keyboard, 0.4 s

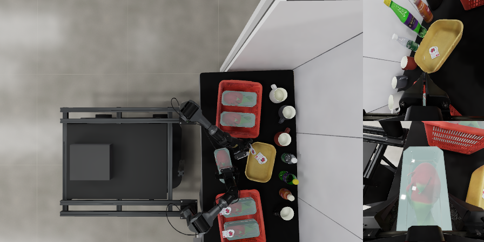R 229 1928 -254, -13 80 58, 98 1 20, 85. L 361 1853 -132, 72 66 -22, -69 63 -37, 0. Camera 2011, -2 100 1, 100 2 0

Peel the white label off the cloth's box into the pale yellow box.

R> x10 L> d46 f27 s20 k9 q8 j8
